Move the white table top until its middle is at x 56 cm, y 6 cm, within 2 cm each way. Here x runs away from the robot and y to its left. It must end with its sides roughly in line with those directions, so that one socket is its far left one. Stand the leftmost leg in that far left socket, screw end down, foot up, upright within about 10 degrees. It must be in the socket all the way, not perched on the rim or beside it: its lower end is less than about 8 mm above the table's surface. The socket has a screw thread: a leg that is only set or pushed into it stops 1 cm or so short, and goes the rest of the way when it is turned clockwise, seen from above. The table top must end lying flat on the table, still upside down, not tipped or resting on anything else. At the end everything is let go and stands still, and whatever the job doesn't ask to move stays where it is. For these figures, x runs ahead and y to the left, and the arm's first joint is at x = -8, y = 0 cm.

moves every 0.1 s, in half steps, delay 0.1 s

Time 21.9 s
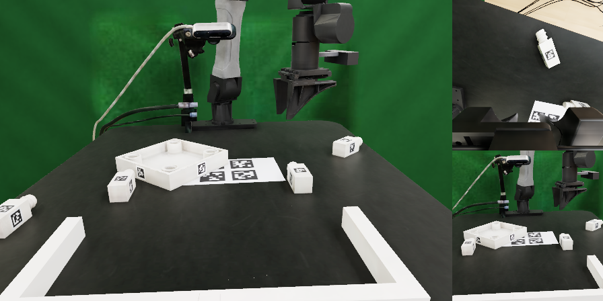C518 R531540435500600503524502403049

R437490488498550493500
R437492488498550493500
R437494488498550493500
R434496490498550493500
R434500490497550495500
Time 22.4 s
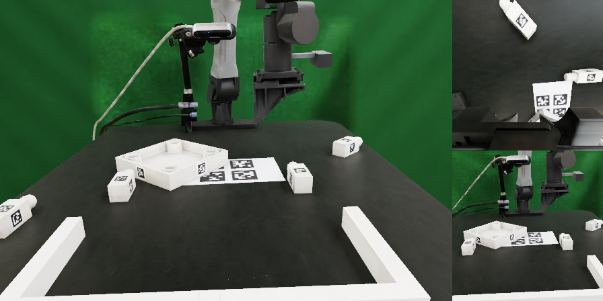C518 R515540431503600502490503401049

R431506493497550495500
R430510495497550495500
R433512500497548495500
R443512501499540497500
R455512504499534497500
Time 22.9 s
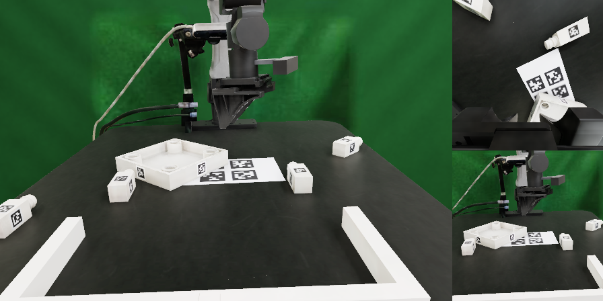C518 R498543428505600499456501410049

R473508504499524497500
R477508507501520498500
R481508507501516498500
R481508507501516498500
R483508507501514498500
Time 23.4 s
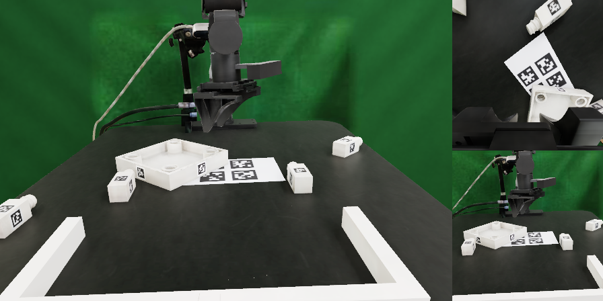C518 R492544428505600497445501416049

R486508506501514498500
R486508506501514498500
R487508506501514498500
R489508507503512499500
R496506507503508499500
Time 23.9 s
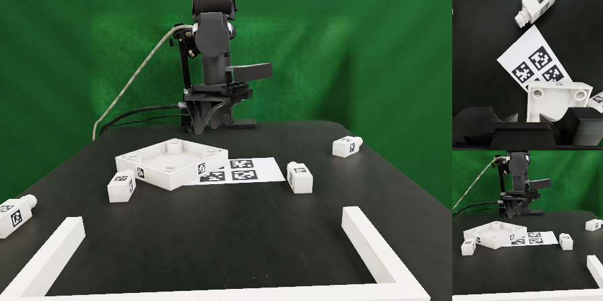C518 R489545428505600496440500420049

R499506504503506499500
R501504504
R501504504
R501502504
R501502504
R501502503
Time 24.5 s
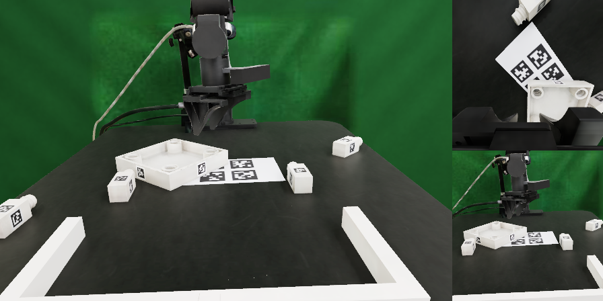C518 R488546428505600497438501421049

R501502503
hold
hold
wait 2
R498514499500500500491
R497528497500500500491
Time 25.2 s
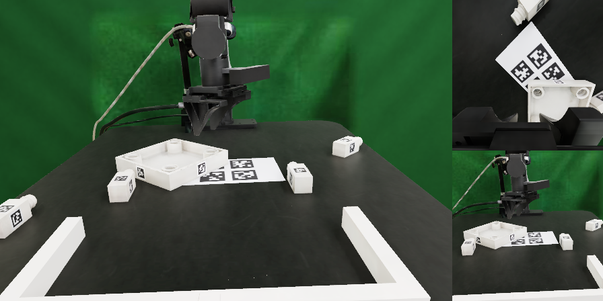C518 R489546428505600497437501422040

R498536499
R497534501
R498528499
R498520499
R500516500
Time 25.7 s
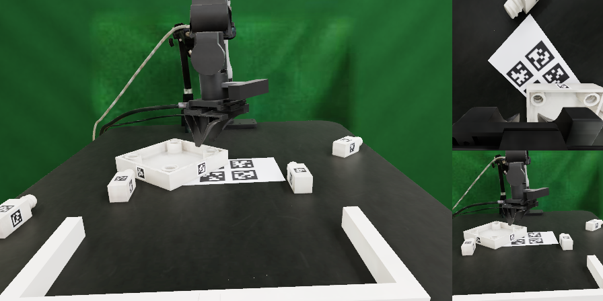C518 R488553428505600497437501423040

R500514500
R500516500
R500518500
R500516500
R500508500
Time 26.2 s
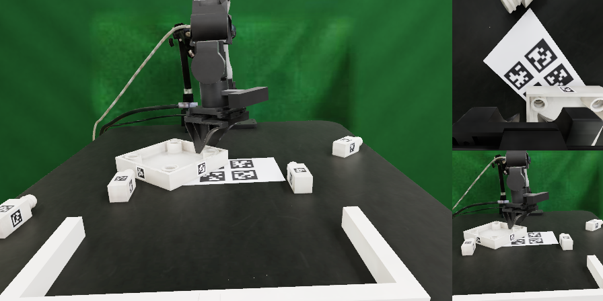C518 R488557428505600497437501423040

hold
hold
hold
R501498498498498499460
R501500498498498499460
